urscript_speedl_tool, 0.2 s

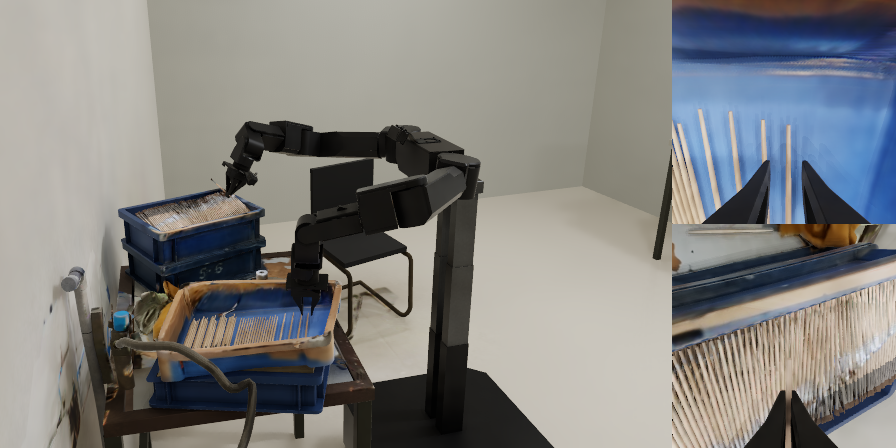R -343 641 2037, -45 89 -13, -74 -44 -51, 3. L -73 778 1500, -3 99 13, 100 3 -2, 20. Base. Camera 942, 0 34 94, 100 0 0

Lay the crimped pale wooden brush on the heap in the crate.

speedl(in_tool([-0.057, -0.066, 0.102, 0.09, -0.20, -0.21]), a=5) # right
rq_move(255) # right
speedl(in_tool([-0.004, -0.006, 0.018, 0.02, 0.00, 0.00]), a=5) # left
rq_move(204) # left
set_base([0.000, 0.000, 0.00])
